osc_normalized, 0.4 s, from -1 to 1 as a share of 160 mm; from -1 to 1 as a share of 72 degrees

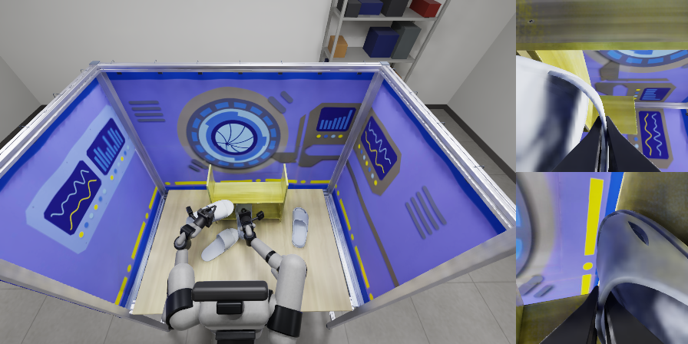R 574 1 124, 92 18 -35, -32 -16 -93, 5. L 488 145 301, 83 -55 -7, 5 -6 100, 3. Camera -128 -58 1310, 65 -2 -76, -3 -100 1

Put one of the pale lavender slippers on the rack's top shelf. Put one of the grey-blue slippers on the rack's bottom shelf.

[0.209, 0.025, -0.068, 0.000, 0.022, -0.010, 1.00, 0.156, -0.161, 0.062, -0.010, 0.055, 0.140, 1.00]
